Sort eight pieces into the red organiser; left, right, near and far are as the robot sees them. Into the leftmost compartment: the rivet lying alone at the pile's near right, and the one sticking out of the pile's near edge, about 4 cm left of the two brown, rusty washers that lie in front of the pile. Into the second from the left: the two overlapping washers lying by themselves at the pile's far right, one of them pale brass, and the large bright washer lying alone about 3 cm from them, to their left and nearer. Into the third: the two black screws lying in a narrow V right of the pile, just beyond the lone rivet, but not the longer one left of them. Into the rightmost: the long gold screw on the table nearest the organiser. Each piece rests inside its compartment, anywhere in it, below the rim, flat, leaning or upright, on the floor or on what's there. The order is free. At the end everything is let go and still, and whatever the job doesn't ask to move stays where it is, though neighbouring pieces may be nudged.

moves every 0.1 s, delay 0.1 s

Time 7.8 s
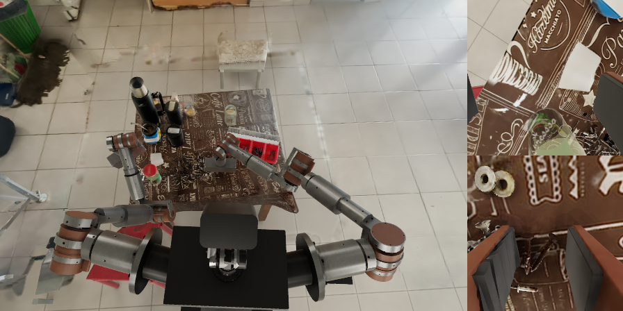C564 R496835395500599515600501497030e562747347 L396808399498597526580486559072e424788329

R500502500
R500502500
R500502500
R500500500
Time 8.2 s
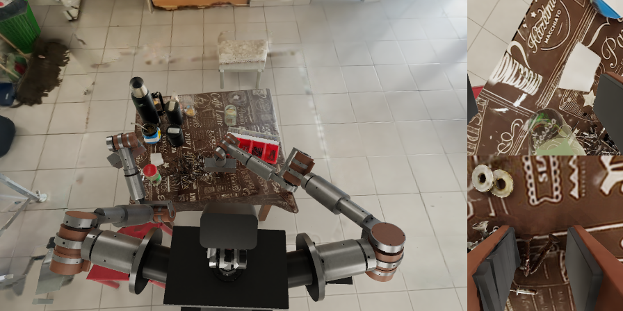C564 R496836396500599515600500497030e562747346 L396808399498597526580486559072e424788329

hold
hold
hold
R500500500500500500471
R500500500500500500471
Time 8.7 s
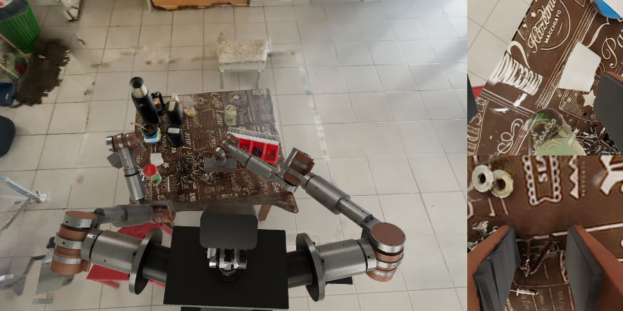C564 R497836396500599515600500497021e562747346 L396808399498597526580486559072e424788329

R500500499500500501488
R502500498500500500488
R501500500500500500488e497498499
Re499499500
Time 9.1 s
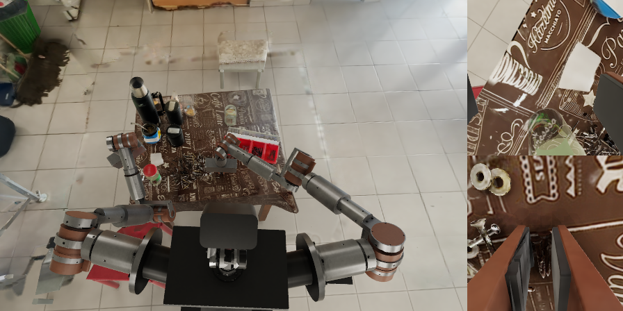C564 R496835395500599515600501497012e563748347 L396808399498597526580486559072e424788329

Re499500499
R500497500
R500494500
R500489500
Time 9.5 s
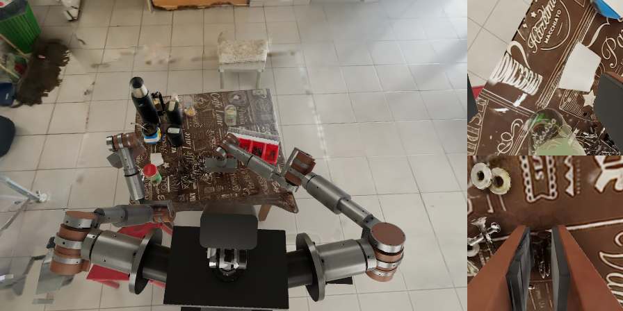C564 R497835395500599515600501497012e564747347 L396808399498597526580486559072e424788329

R500485500
R509479506
R518475512
R521474515
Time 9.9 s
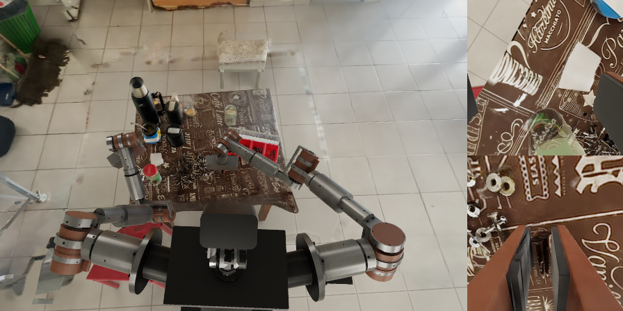C564 R499827396500599515600501497012e568747350 L396808399498597526580486559072e424788329

R521474514
R513485509
R504496504
hold
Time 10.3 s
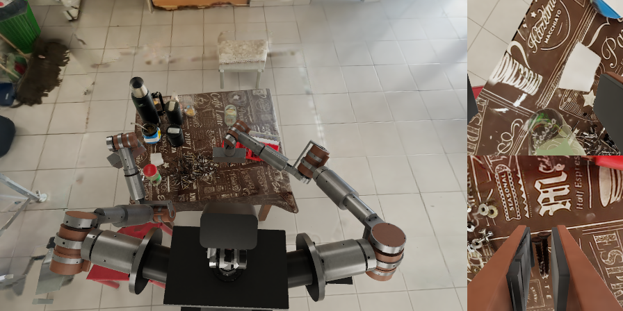C564 R506819400500599515600501497011e577747355 L396808399498597526580486559072e424788329

hold
R520501515500503500490e515500507
R566503545500510500490e550500522
R604503564500516499490e577498528
R591499551501514499490e566496520
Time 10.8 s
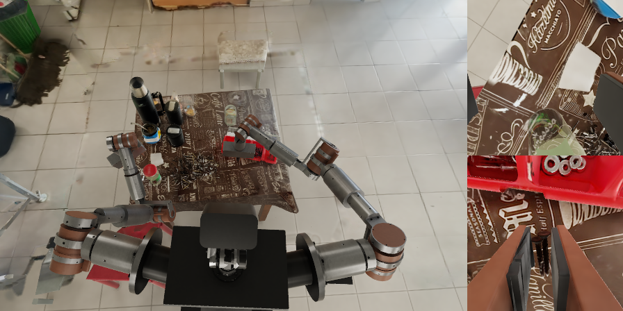C564 R523820411501599515599501488011e587747359 L396808399498597526580486559072e424788329

R543498522501506500490e532498508
R510500505
hold
hold
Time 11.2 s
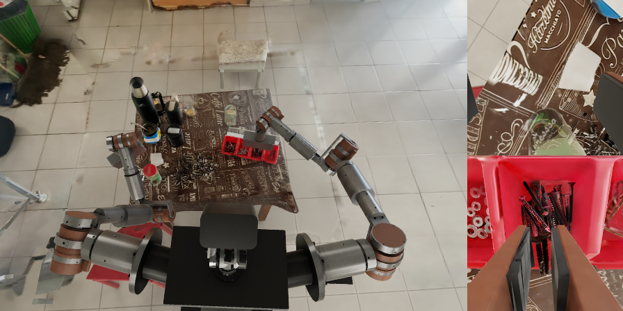C564 R541820419502599515598501479011e602746363 L396808399498597526580486559072e424788329

hold
R500506501
R500512502
R500510501
R500510501
R500513502
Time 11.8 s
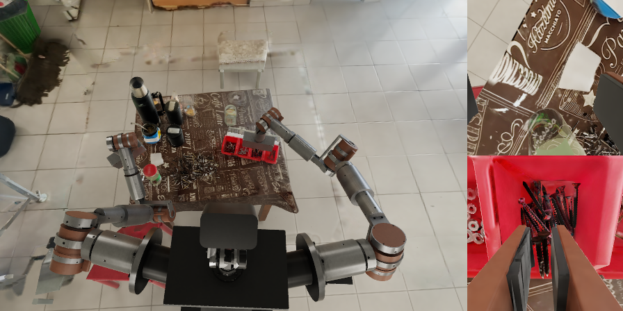C564 R540823420502599516598501480011e601747363 L396808399498597526580486559072e424788329

R501510501
R501509500
R500511501
R500509501
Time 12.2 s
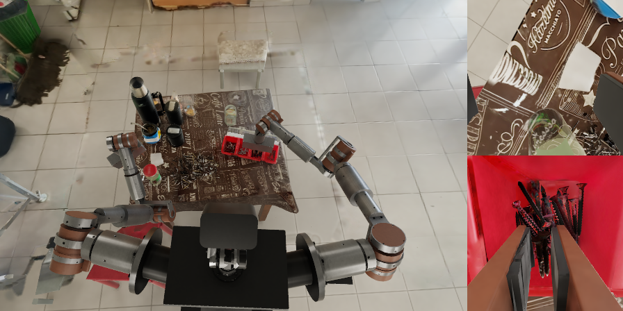C564 R541827421502599516598501480011e600749362 L396808399498597526580486559072e424788329

R500506501
R500503501500500500514
R500501500500500500511
hold
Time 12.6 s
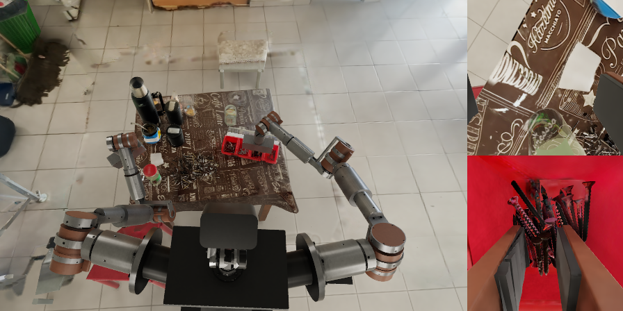C564 R540830421502599516598501480021e599749361 L396808399498597526580486559072e424788329

hold
hold
hold
R500495499
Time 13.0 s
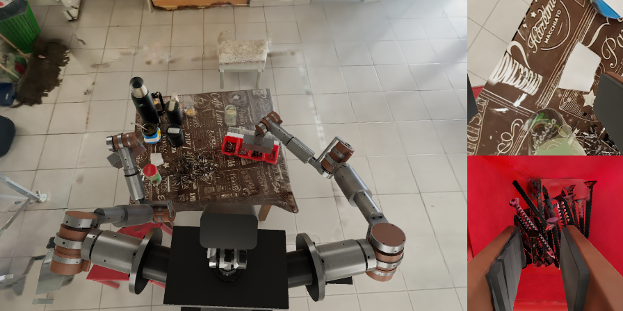C564 R540830421502599516598501480023e599749361 L396808399498597526580486559072e424788329

R500491498
R500482498
R499476497
R499472499500500500488
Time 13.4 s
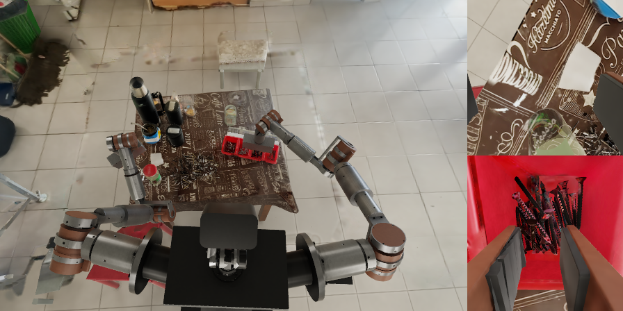C564 R541825420502599515598501480023e601748362 L396808399498597526580486559072e424788329

R500471501500500500488
R500470502501500500495
R500470501
R500482501
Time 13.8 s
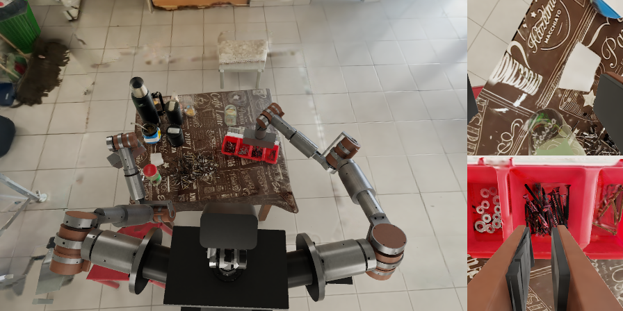C564 R541813419503599515598500480012e602744364 L396808399498597526580486559072e424788329

R500494502
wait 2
R499501499e499500500
R496502499499497501500e498501500
R492503499499494501500e497501499
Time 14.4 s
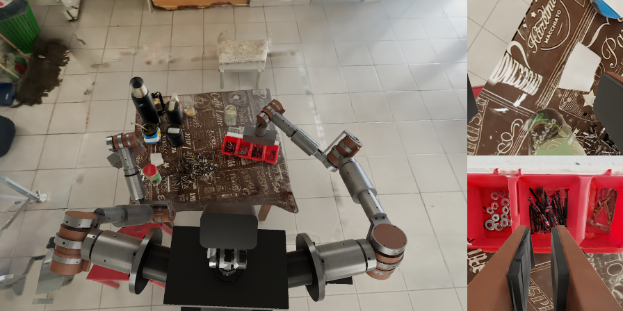C564 R540810420502599516598501481011e603742365 L396808399498597526580486559072e424788329

R488505498499491502500e496502499
R484507497500488503500e496503498
R482509496500485503500e495504498
R479509495499483503500e493504497
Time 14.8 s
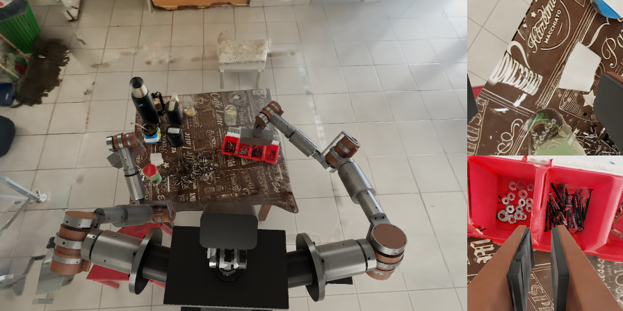C564 R534812419496599515600504497011e601743364 L396808399498597526580486559072e424788329

R476510494500482504500e492504497
R474510494501480505500e493505496
R473511494501479505500e492505496
R471511493502479505500e491505496
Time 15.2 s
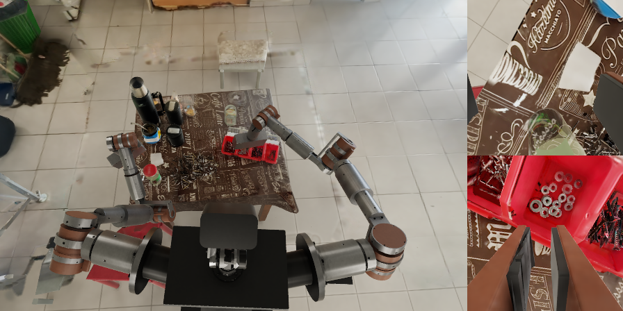C564 R524816417486598514596510526011e598745363 L396808399498597526580486559072e424788329

R471510493503478506500e491506495
R470509493504477506500e492506495
R471509493505478506500e491506495
R470508493506478506500e490506495
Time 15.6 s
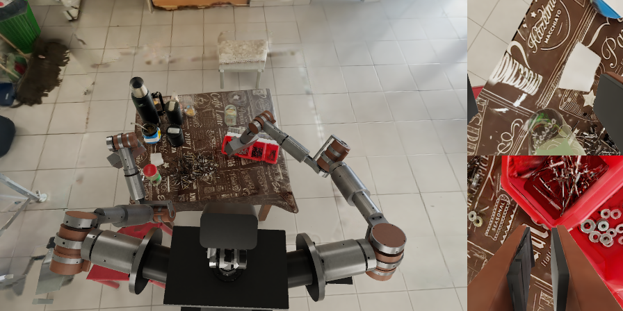C564 R511820415473595513580515558011e594747361 L396808399498597526580486559072e424788329

R471509493506478506500e490506494
R472507493507479506500e490505494
R474506494508481505500e491505495
R475506495508482505500e491504495
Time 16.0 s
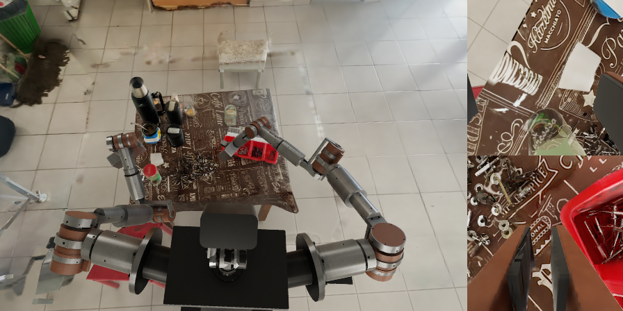C564 R499823413461591513556513582011e590749359 L396808399498597526580486559072e424788329

R477505495508484505500e492505495
R479504496508485505500e493505495
R481504497508486504500e493504495
R484503497508488503500e493503496
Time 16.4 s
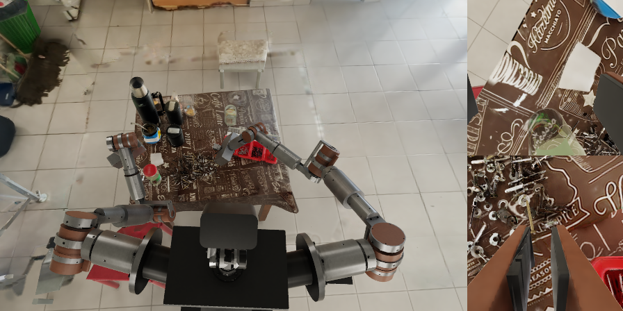C564 R489824412452586514534504594011e587751357 L396808399498597526580486559072e424788329

R486502497507490503500e494503496
R488503498506492502500e495502496
R491502499505493502500e495501497
R493501499503495502500e497501498
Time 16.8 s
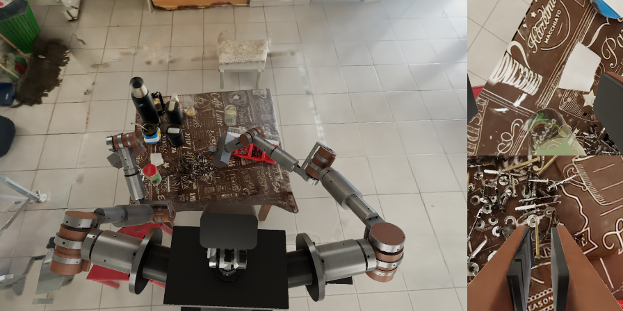C564 R484825412446583515520495598011e585752356 L396808399498597526580486559072e424788329

R497501500e498501499
Re498500499
hold
hold
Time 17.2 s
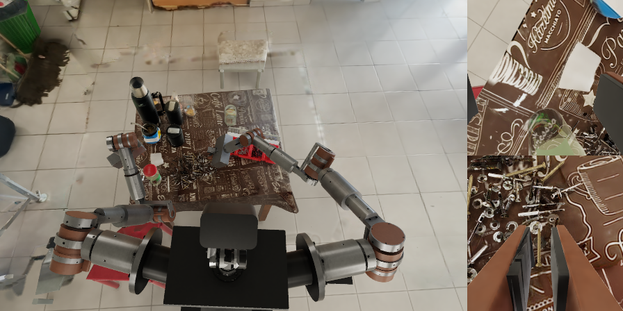C564 R482826412445582515517493598011e584753355 L396808399498597526580486559072e424788329

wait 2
R500506500e497501498
R499516500e493504495
R500519499e492505494
R500510498e496503497
R500502499
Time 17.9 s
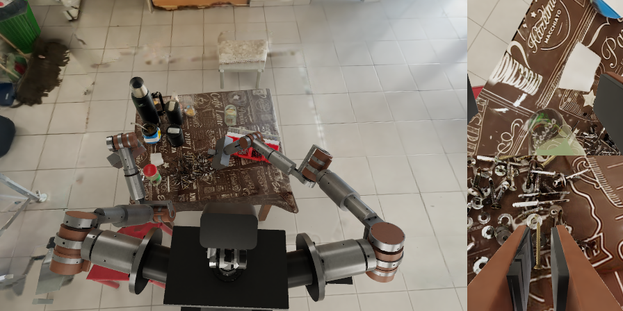C564 R483831412445582515517493598011e582754354 L396808399498597526580486559072e424788329

hold
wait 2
R499501500
R499502500
R499502500
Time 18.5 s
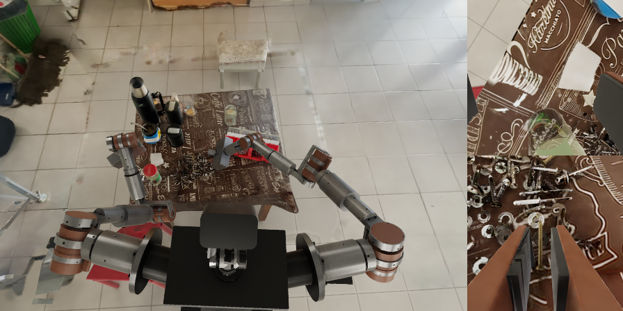C564 R482832411445582515517493598011e581754353 L396808399498597526580486559072e424788329

R499502499
R499502499
R498502499
R499502500
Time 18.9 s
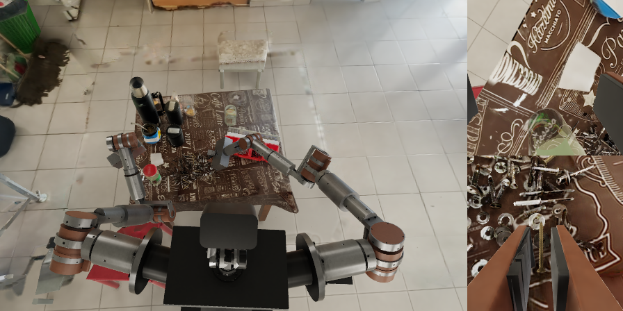C564 R482832411445582515517493598011e581754353 L396808399498597526580486559072e424788329

R500502500
R500503500
R499503500
R500503500
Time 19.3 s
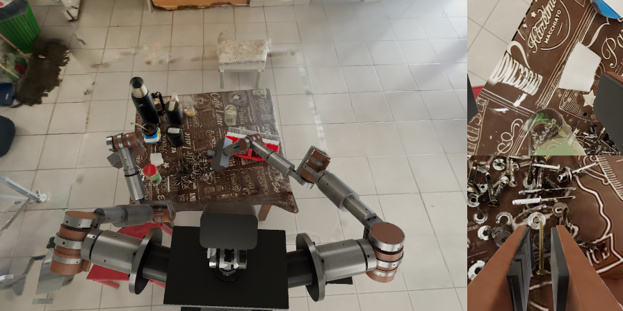C564 R482833411445582515517493598011e580754353 L396808399498597526580486559072e424788329

R500502500
hold
hold
hold
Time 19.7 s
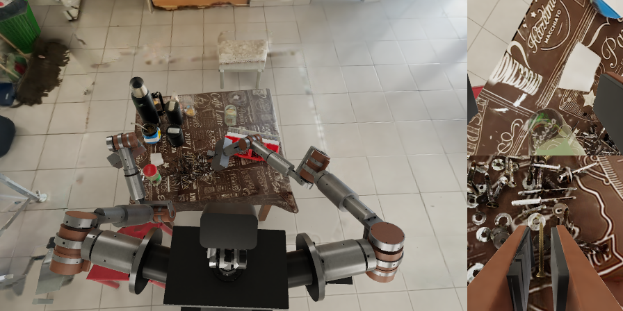C564 R482834411445582515517493598011e579754353 L396808399498597526580486559072e424788329

hold
R500500500501499500489
R500500500501499500489
hold
hold
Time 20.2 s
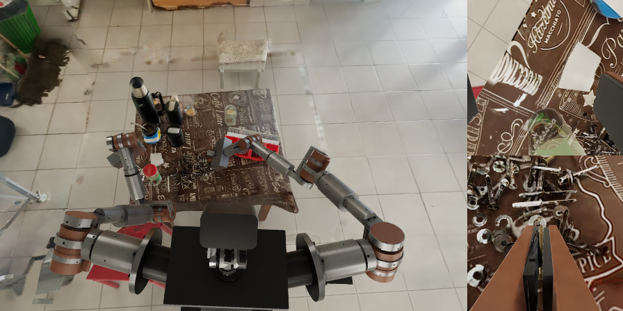C564 R481834411445582515516493598003e579754353 L396808399498597526580486559072e424788329

hold
R500497500
R500494500
R500489500
R500485500
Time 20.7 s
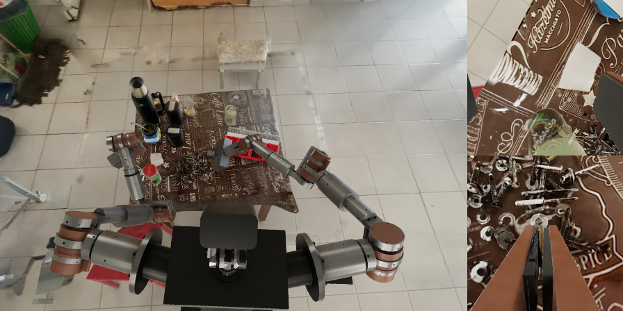C564 R482833411445582515516493598002e581754353 L396808399498597526580486559072e424788329

R509480502
R518477503
R523477504
R522477503
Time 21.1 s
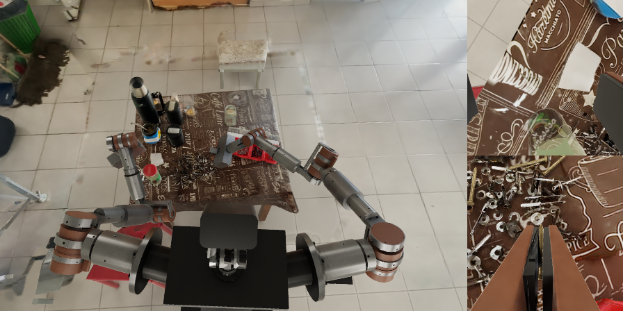C564 R486824411445582515516493598002e589753357 L396808399498597526580486559072e424788329

R522477504
R522477504
R513486503
R504496502
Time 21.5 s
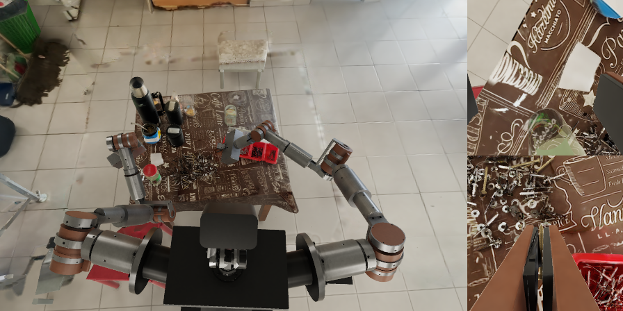C564 R494815412445582515516492598002e600752360 L396808399498597526580486559072e424788329

hold
hold
R518502505499501497498e509496504
R564506513497501489498e534486511
R614507519495502480498e561475515
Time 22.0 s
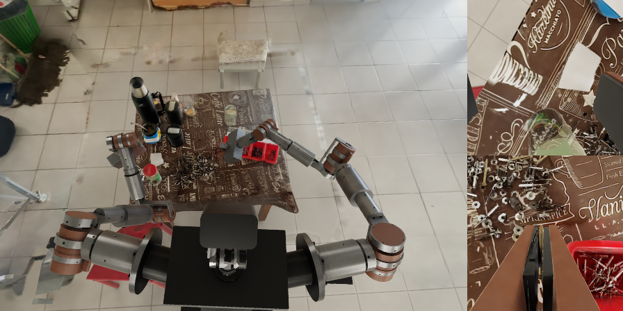C564 R502815412448585513515494599003e606749361 L396808399498597526580486559072e424788329

R642503517494504476498e575468513
R634497508493505479498e571468506
R592496501495504486498e549477501
R537497500498502495498e520490499
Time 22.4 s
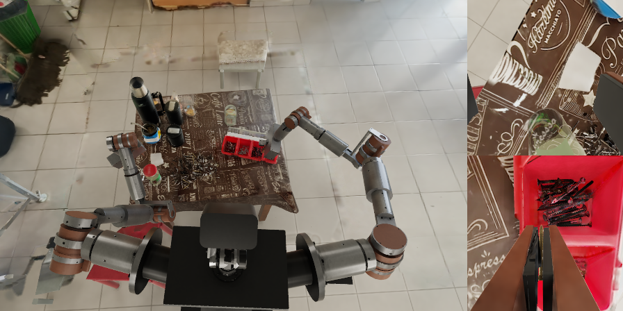C564 R553816414476597505520499598003e631739365 L396808399498597526580486559072e424788329

R507499501
hold
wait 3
R499506500
R498511500
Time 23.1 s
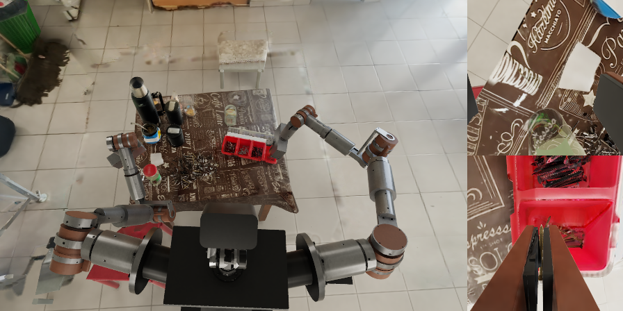C564 R559816414479598505521500598003e635737364 L396808399498597526580486559072e424788329

R497512500
R497513500
R497514500
R498512500
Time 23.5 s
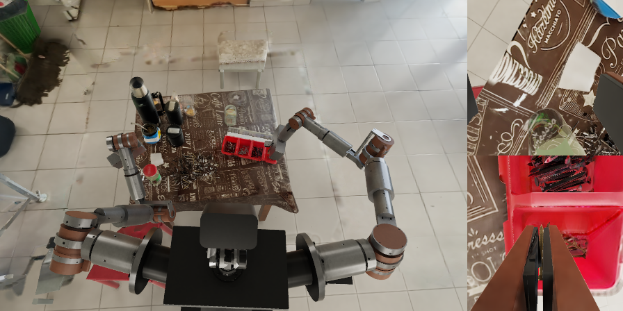C564 R557821415478598505521500598002e633739364 L396808399498597526580486559072e424788329

R498512499
R497513500
R497510500
R498507500
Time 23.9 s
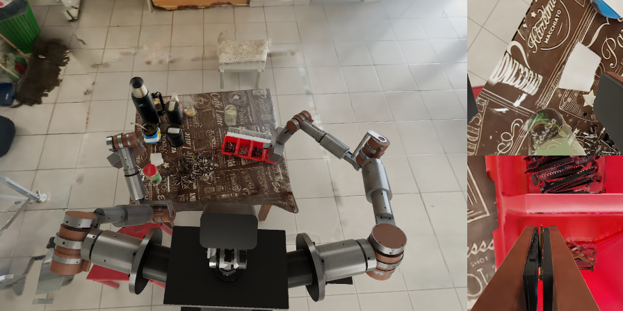C564 R556826415478598505521500598002e631742364 L396808399498597526580486559072e424788329

R499507500
R499505499500500500514
R500501499500500500510
hold
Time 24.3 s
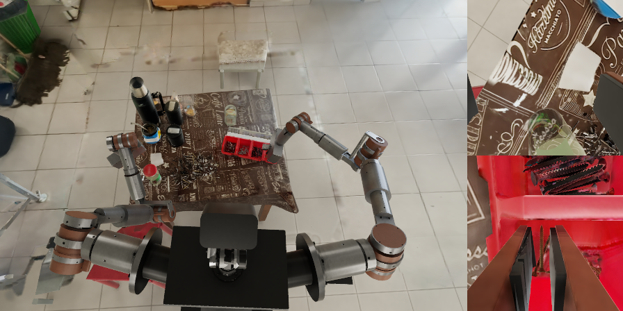C564 R556828415478598505521500598012e630743363 L396808399498597526580486559072e424788329

hold
hold
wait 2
R501497500
R501493500
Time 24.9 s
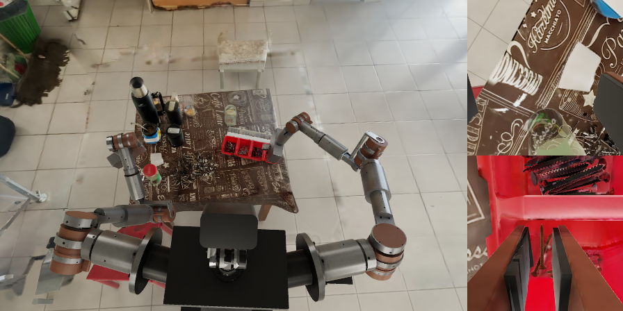C564 R556828415479598505520500598013e630742363 L396808399498597526580486559072e424788329

R503486500
R504480500
R509480498500500500518
R512481497500500500518
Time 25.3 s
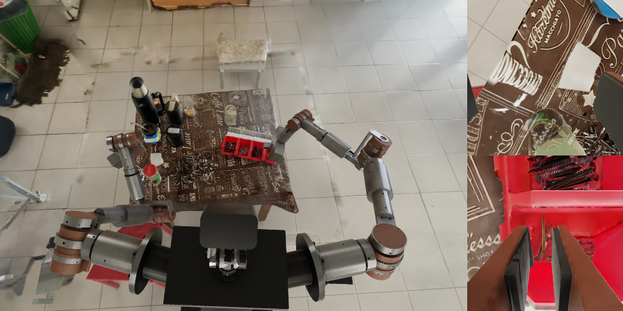C564 R558822414479598504520500598019e633740364 L396808399498597526580486559072e424788329

R508489499500500500505
R503497501
hold
hold
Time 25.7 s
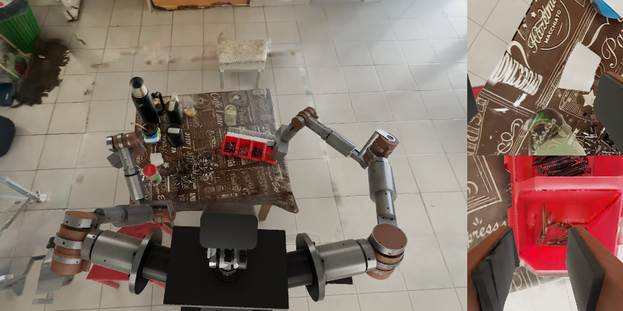C564 R560818414479598504520500598031e638736363 L396808399498597526580486559072e424788329

R522484500500500497500e515487500
R571450497500500490500e546459497
R605426490499500486500e567440488
R588437488499501489500e556450484
R540471494500501495500e525477491
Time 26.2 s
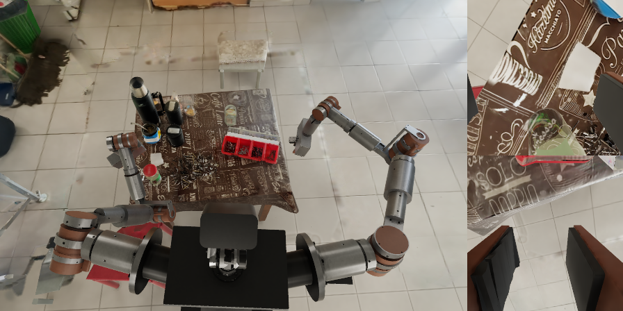C564 R589798409492600502520500598031e653723361 L396808399498597526580486559072e424788329

R508494499
hold
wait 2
L504499504500502500500e500500501
L515497514502509501500e499499504
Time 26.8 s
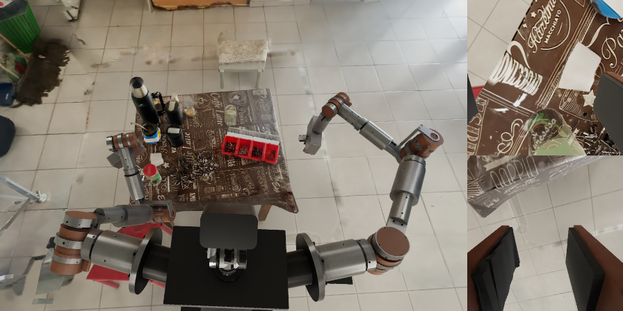C564 R595794408495600502520499598031e659718358 L396808399498596526580486559072e424788329

L530493525503519502500e498497507
L546490533504528503500e496495511
L560488537505535504500e495494514
L573488535505540505500e495492516
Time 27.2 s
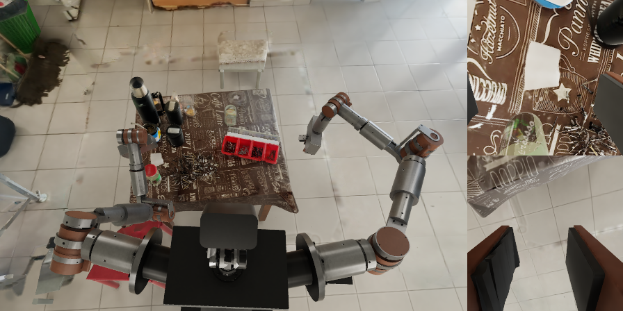C564 R595794408495600502520499598031e659718358 L413805410505595530595486529072e423787333

L583489528505544506500e496491518
L589494517505547507500e496490519
L591500504503549508500e496489520
L588508491501549510500e496487521
